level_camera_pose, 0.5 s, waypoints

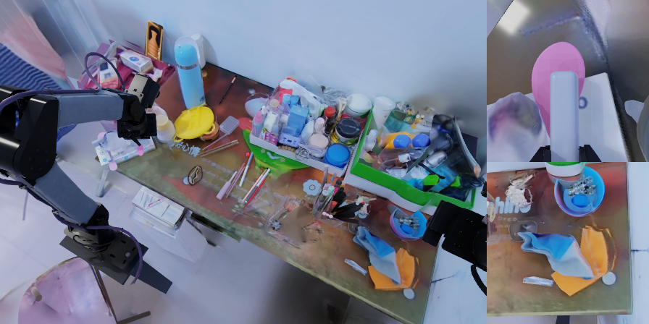R 357 487 140, 22 88 42, 87 2 -49, 90. L -314 739 531, -26 89 37, 96 20 19, 12. Camera 800, 0 87 50, 100 0 0
R589622285522588542587502451090 L422685383474589537596520519012

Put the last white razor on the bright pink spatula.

L421686382473590535596520521000
